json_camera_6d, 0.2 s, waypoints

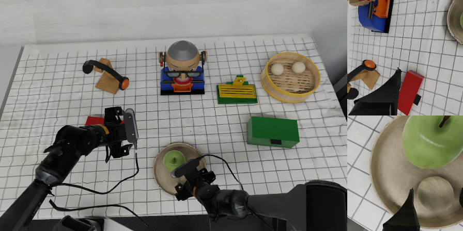R 54 225 803, -21 4 98, 85 -49 20, 68. L -148 45 721, 29 -5 96, 17 99 0, 93. Camera 857, -3 -44 -90
{"right": {"position": [0.054, 0.225, 0.803], "rotation": [-0.482, -0.873, -0.072, 0.850, -0.486, 0.201], "gripper": 0.068}, "left": {"position": [-0.148, 0.045, 0.721], "rotation": [0.942, -0.158, -0.295, 0.167, 0.986, 0.003], "gripper": 0.093}}

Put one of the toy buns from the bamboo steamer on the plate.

{"right": {"position": [0.066, 0.213, 0.754], "rotation": [-0.468, -0.881, -0.073, 0.857, -0.472, 0.205], "gripper": 0.069}, "left": {"position": [-0.148, 0.045, 0.721], "rotation": [0.942, -0.159, -0.295, 0.167, 0.986, 0.003], "gripper": 0.093}}
